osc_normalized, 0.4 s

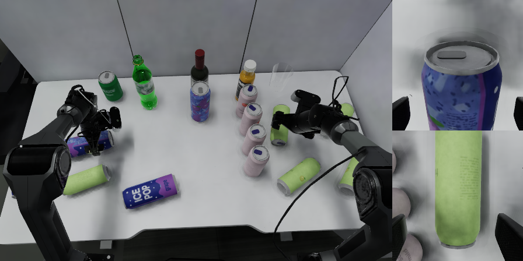R 409 -285 92, 38 11 -92, -24 -95 -22, 80. L 396 341 50, -5 17 -98, -97 -24 1, 96. Camera -3 11 870, 46 -1 -89, -2 -100 0

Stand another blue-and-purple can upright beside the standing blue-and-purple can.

[0.000, 0.000, 0.000, 0.000, 0.000, 0.000, -0.61, -0.004, -0.002, -0.076, 0.000, 0.000, 0.000, -0.86]
